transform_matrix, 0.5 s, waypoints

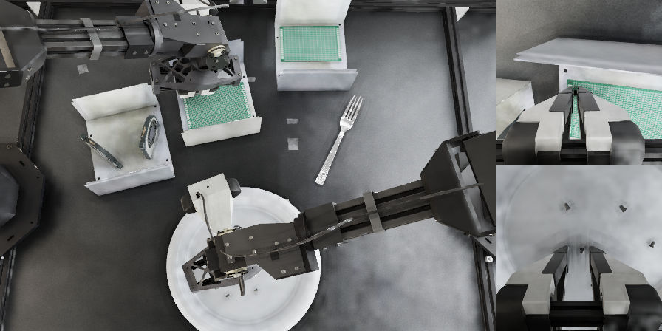R -102 26 15, 1 0 -100, 38 -93 0, 20. L 211 116 22, 5 26 -96, 23 -94 -25, 3. Camera -161 11 788, 29 -1 -96, 0 -100 1
right matrix: 0.925 0.380 0.010 -0.102 0.380 -0.925 0.002 0.026 0.010 0.002 -1.000 0.015; gripper: 0.020
left matrix: 0.972 0.229 0.045 0.211 0.210 -0.941 0.264 0.116 0.103 -0.247 -0.963 0.022; gripper: 0.003

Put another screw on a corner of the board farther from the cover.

right gripper: 0.000
left matrix: 0.973 0.228 0.045 0.211 0.209 -0.941 0.266 0.116 0.103 -0.249 -0.963 0.021; gripper: 0.018
